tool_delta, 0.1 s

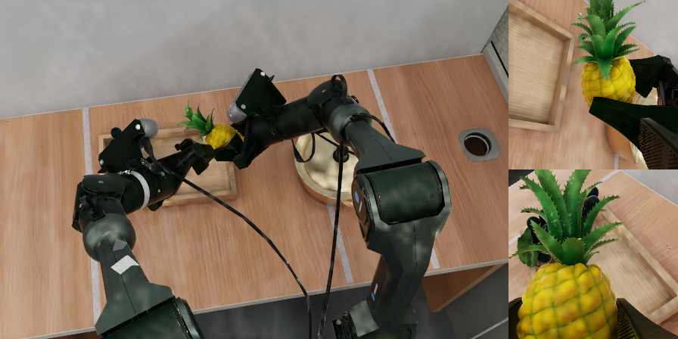R -50 855 475, -78 63 4, 32 34 89, 57. L -107 819 408, 46 67 59, 68 -69 25, 91. Camera 973, 0 90 44, 100 0 0

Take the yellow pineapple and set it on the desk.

R495499503504502500460 L513512520484486487499
